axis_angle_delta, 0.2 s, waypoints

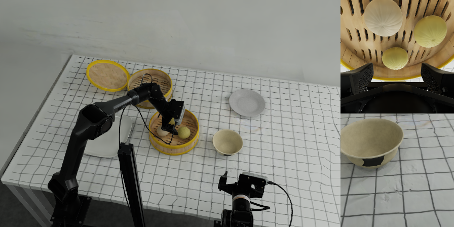R 168 -306 120, 90 -3 -43, -3 -100 0, 100. L 386 -41 93, 2 -50 -87, 99 -9 8, 81. Camera -411 -153 1137, 63 11 -77, 18 -98 0

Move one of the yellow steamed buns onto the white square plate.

left position: -0.3 -0.4 -0.2; rotation: -0.29 0.71 -0.64 0.8; gripper: 8.0
